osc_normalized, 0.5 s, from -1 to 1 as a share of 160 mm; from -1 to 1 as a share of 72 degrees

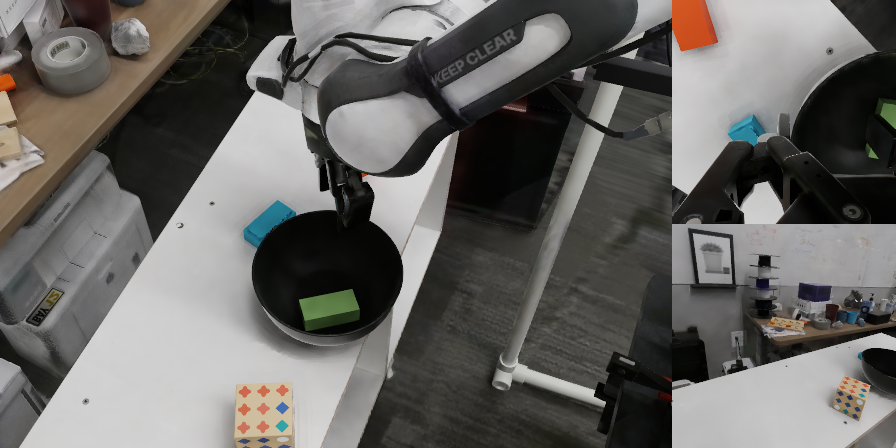R 575 -62 101, 2 -1 -100, -73 68 -2, 61. Camera 324 435 790, 28 -54 -79, -89 -45 0

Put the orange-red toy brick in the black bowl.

[0.177, -0.628, -0.256, 0.002, -0.003, 0.127, -0.36]
